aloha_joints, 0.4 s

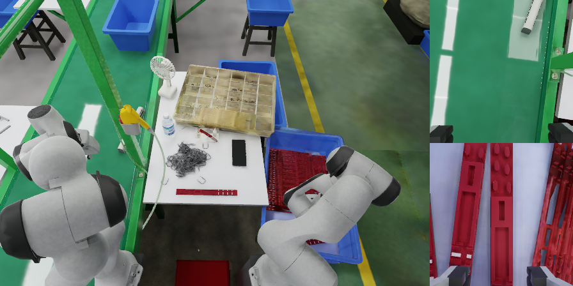R joints -45 55 6 -141 18 196 -108, 270 -554 -138, -1 0 -100, 100 6 -1, 47. L joints 62 -23 -36 -150 -17 129 74, 364 488 272, 0 0 -100, 18 -98 0, 78. Camera -146 -46 1158, 56 -1 -83, 2 -100 3
[1.075, -0.407, -0.624, -2.613, -0.305, 2.251, 1.295, 1.00, -0.790, 0.951, 0.101, -2.465, 0.318, 3.419, -1.879, 0.60]

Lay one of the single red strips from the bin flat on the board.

[1.075, -0.407, -0.624, -2.613, -0.305, 2.251, 1.295, 1.00, -0.808, 1.006, 0.109, -2.432, 0.300, 3.446, -1.883, 0.60]
